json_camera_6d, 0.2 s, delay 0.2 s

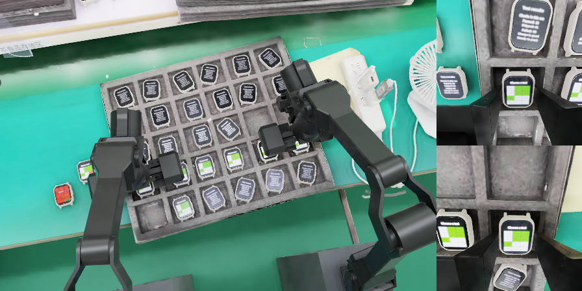R 178 -11 1007, -1 26 97, 96 -26 8, 35. L -164 83 983, 1 25 97, 96 -27 6, 35. Camera 1012, 0 -26 -97
{"right": {"position": [0.178, -0.011, 1.007], "rotation": [-0.275, -0.930, 0.246, 0.961, -0.262, 0.082], "gripper": 0.035}, "left": {"position": [-0.164, 0.083, 0.983], "rotation": [-0.276, -0.929, 0.246, 0.961, -0.271, 0.057], "gripper": 0.035}}

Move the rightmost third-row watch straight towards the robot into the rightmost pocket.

{"right": {"position": [0.178, -0.010, 1.010], "rotation": [-0.275, -0.930, 0.245, 0.961, -0.262, 0.083], "gripper": 0.030}, "left": {"position": [-0.164, 0.084, 0.986], "rotation": [-0.276, -0.929, 0.246, 0.961, -0.271, 0.057], "gripper": 0.029}}
